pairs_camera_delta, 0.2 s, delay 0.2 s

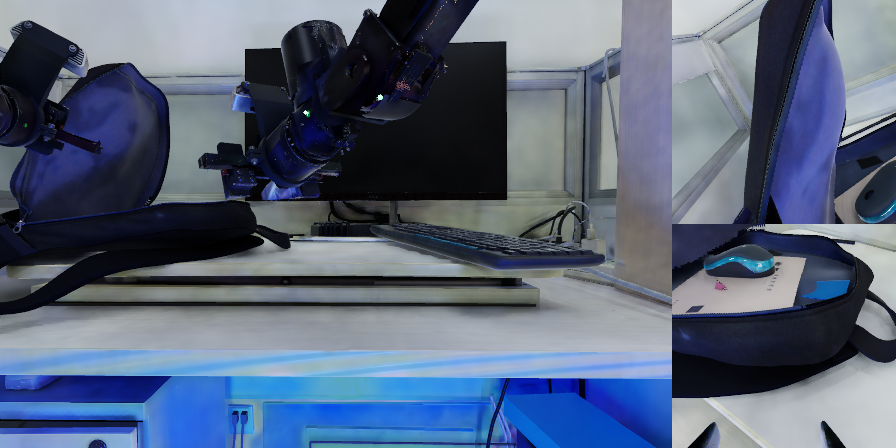R -107 -39 524, -58 32 75, 79 -3 62, 49. L -367 -129 544, -22 -16 96, 89 38 26, 5. Camera 131, 0 -100 -4

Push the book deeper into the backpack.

R: position x=+67 y=-51 z=-37 rotation rx=+3.6 ry=+4.7 rz=+2.8 grip=+39 | L: position x=+33 y=+18 z=+5 rotation rx=-1.5 ry=-3.0 rz=+20.5 grip=-5
